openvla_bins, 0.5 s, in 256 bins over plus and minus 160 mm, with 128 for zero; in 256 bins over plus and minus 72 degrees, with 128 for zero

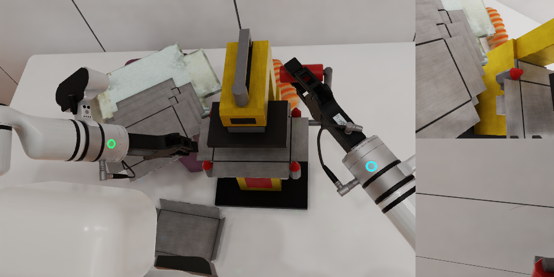R 125 -92 624, -53 -76 36, 23 28 93, 31. L -36 18 755, 72 7 69, 68 -26 -68, 17. Camera 859, -21 -48 -85

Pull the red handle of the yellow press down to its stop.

125 164 122 126 128 128 0 128 128 128 128 128 128 69
